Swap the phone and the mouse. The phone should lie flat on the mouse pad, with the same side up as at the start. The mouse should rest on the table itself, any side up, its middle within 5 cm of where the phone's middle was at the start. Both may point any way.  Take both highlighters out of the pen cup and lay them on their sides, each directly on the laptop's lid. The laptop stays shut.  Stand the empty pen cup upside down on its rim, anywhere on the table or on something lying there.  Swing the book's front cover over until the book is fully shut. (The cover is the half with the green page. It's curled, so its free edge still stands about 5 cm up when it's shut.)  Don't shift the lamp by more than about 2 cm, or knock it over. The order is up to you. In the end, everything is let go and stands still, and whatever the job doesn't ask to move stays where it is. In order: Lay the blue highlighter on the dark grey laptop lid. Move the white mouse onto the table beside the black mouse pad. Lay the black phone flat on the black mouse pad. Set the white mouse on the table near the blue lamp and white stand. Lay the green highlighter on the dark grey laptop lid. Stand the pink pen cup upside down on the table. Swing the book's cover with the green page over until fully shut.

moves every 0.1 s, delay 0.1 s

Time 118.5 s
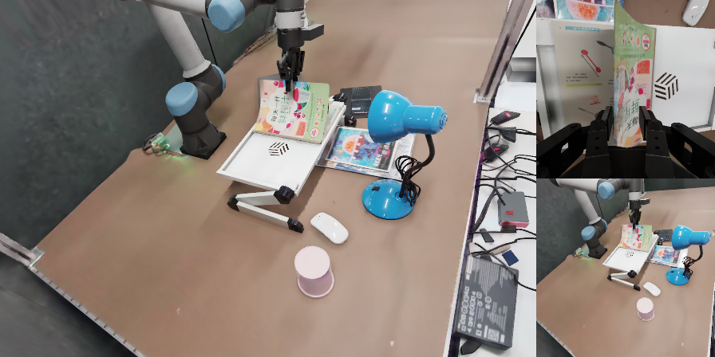C547 R497621450487596476454473415031

R509514513488500507500
R509515513487500507500
R509516513487500507500
R508515511488500506500
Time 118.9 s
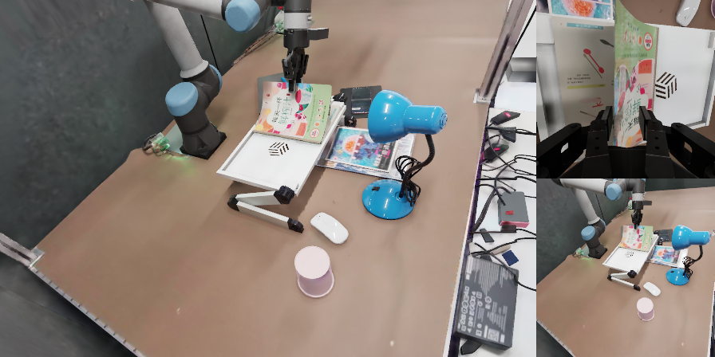C547 R499624453482592467456462419031

R508516511488500506500
R507517510488500506500
R507518510487500507500
R507519511487500507500
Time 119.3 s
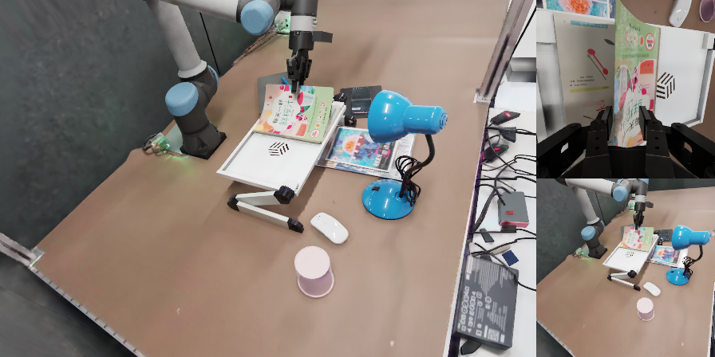C547 R500628456477588457458452423031

R507517510488500507500
R508513512489500506500
R510508515490500506500
R511505517490500506500
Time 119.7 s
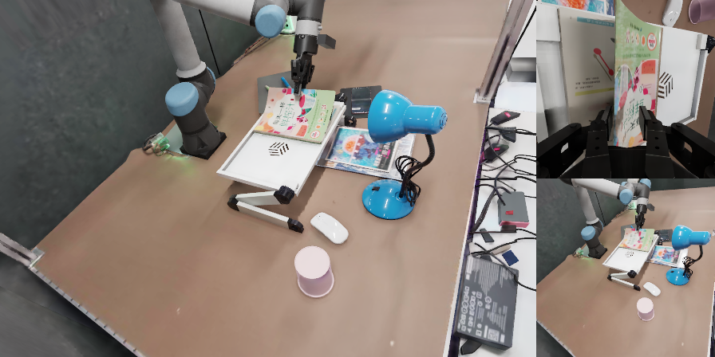C547 R502632459472581449461442428031

R512502519490500506500
R511479524492500504540
R510457529495500503540
R501435527497500502540
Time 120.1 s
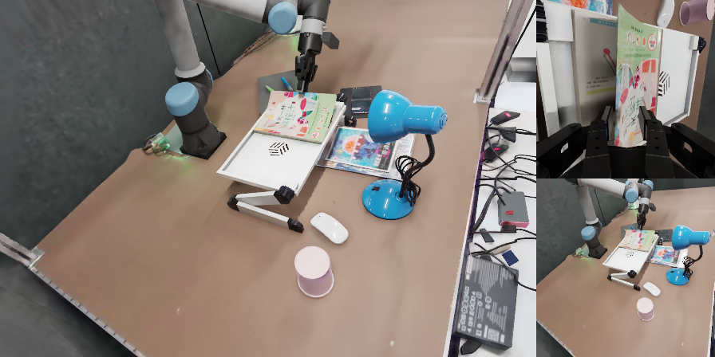C547 R504632463469576443464435433031

R493420524498500501540
R491434517499500501540
R492452510500500500529
R495471506500500500515
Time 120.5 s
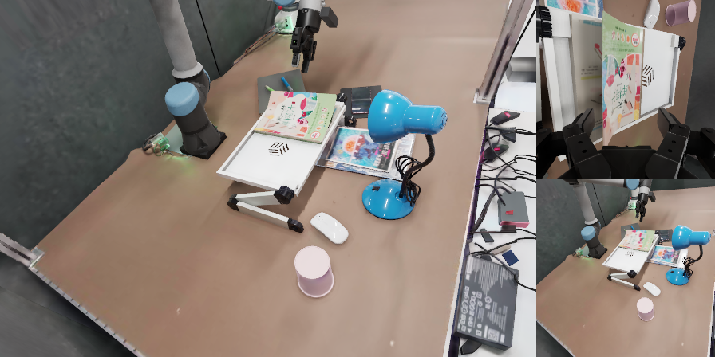C547 R504616469468574441465433435070

R498485503500500500515
R499492501500500500507
R500496501
R500497500
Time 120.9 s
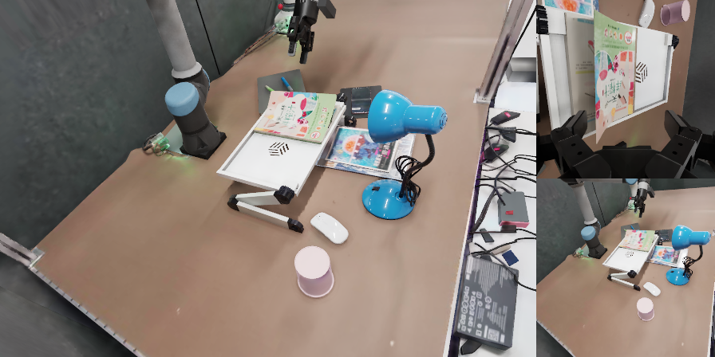C547 R503611470468574441465433435085

hold
hold
hold
hold
